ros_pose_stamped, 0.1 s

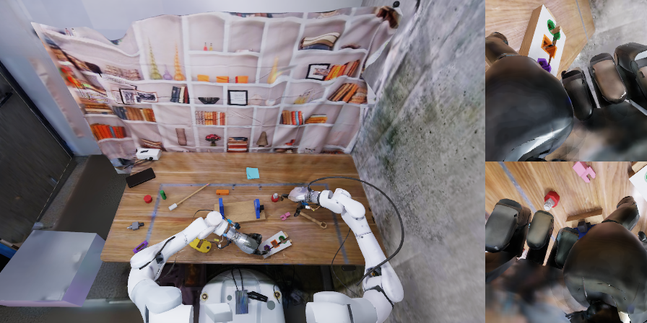R 513 -241 188, -17 30 -94, -87 -50 -1, 90, tips 31 -116 242, 31 -225 240, 36 -146 143, 59 -145 137, 72 -151 119. L 392 -91 69, 51 -73 -46, -77 -62 13, 91, tips -56 123 225, -58 231 222, -21 159 126, 2 160 127, 18 171 111. Camera -65 37 1289, 62 -3 -78, -2 -100 2
right_pose: {position: {x: 0.5134, y: -0.2408, z: 0.1885}, orientation: {x: -0.853, y: 0.491, z: 0.151, w: 0.092}}
right_gripper: {position: 0.0899}
right_thumb: {thumb_x: 0.0314, thumb_y: -0.1159, thumb_z: 0.2415}
right_index: {index_x: 0.0307, index_y: -0.2249, index_z: 0.2402}
right_middle: {middle_x: 0.0360, middle_y: -0.1458, middle_z: 0.1428}
right_ring: {ring_x: 0.0594, ring_y: -0.1454, ring_z: 0.1375}
right_little: {little_x: 0.0718, little_y: -0.1511, little_z: 0.1186}
left_pose: {position: {x: 0.3921, y: -0.0914, z: 0.0689}, orientation: {x: 0.786, y: -0.337, z: 0.441, w: 0.274}}
left_gripper: {position: 0.0914}
left_thumb: {thumb_x: -0.0560, thumb_y: 0.1232, thumb_z: 0.2253}
left_index: {index_x: -0.0576, index_y: 0.2315, index_z: 0.2218}
left_middle: {middle_x: -0.0208, middle_y: 0.1595, middle_z: 0.1264}
left_ring: {ring_x: 0.0018, ring_y: 0.1600, ring_z: 0.1266}
left_little: {little_x: 0.0181, little_y: 0.1714, little_z: 0.1111}

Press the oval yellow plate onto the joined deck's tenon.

right_pose: {position: {x: 0.5136, y: -0.2410, z: 0.1883}, orientation: {x: -0.853, y: 0.491, z: 0.151, w: 0.091}}
right_gripper: {position: 0.0917}
right_thumb: {thumb_x: 0.0316, thumb_y: -0.1163, thumb_z: 0.2416}
right_index: {index_x: 0.0309, index_y: -0.2243, index_z: 0.2403}
right_middle: {middle_x: 0.0359, middle_y: -0.1459, middle_z: 0.1427}
left_pose: {position: {x: 0.3860, y: -0.1099, z: 0.0651}, orientation: {x: 0.775, y: -0.368, z: 0.437, w: 0.270}}
left_gripper: {position: 0.0938}
left_thumb: {thumb_x: -0.0559, thumb_y: 0.1235, thumb_z: 0.2254}
left_index: {index_x: -0.0575, index_y: 0.2311, index_z: 0.2219}
